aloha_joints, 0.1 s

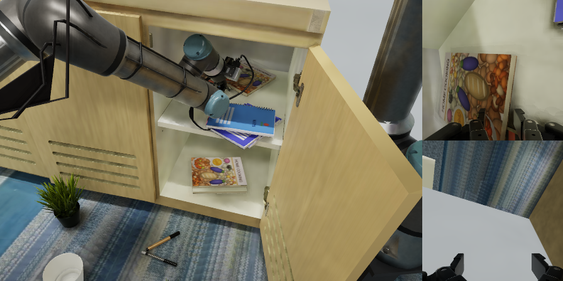R joints 15 -99 91 -91 -64 -71, 364 -852 870, 47 -2 -88, 2 100 -1, 88. L joints 32 -28 65 -172 -77 258, 667 -223 471, 56 -47 -68, -52 44 -73, 41. Camera -326 -4 1006, 77 -13 -63, -11 -99 6
[0.561, -0.494, 1.128, -3.005, -1.347, 4.499, 0.46, 0.269, -1.730, 1.584, -1.593, -1.112, -1.239, 1.00]

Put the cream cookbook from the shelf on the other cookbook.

[0.562, -0.487, 1.112, -2.994, -1.348, 4.500, 0.46, 0.269, -1.730, 1.584, -1.593, -1.112, -1.239, 1.00]
